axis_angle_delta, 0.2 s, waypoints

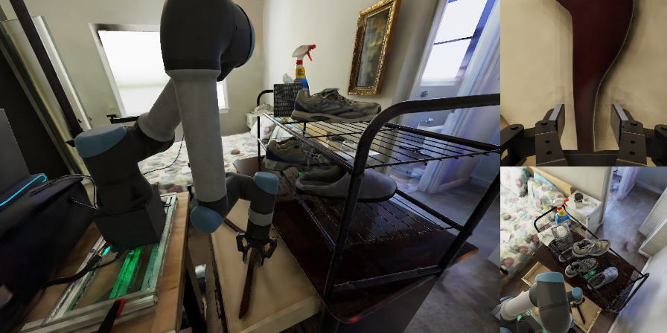R 367 -170 -94, -23 -14 -96, 89 -42 -15, 43. Camera 283 -555 442, 21 88 -43, 97 -26 -5

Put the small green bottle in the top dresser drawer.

position: -0.1 0.0 0.0; rotation: -0.03 1.00 -0.05 0.4; gripper: 4.3
